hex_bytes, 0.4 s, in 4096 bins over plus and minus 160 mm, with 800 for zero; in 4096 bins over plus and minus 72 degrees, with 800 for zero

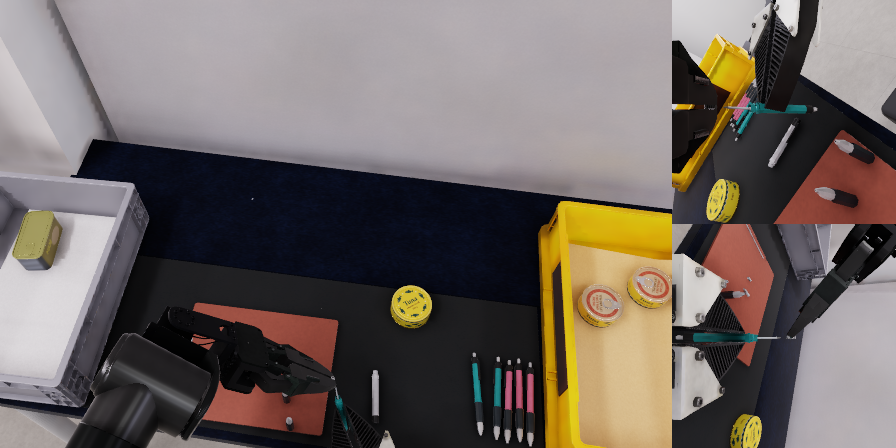R 11 913 256, -33 24 91, 94 0 34, 10. L -16 846 290, 82 57 -2, -25 40 88, 4. Camera 1001, 0 83 55, 100 0 0

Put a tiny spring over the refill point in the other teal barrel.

800800800800800800FFF8057FA7FF800800800FCA
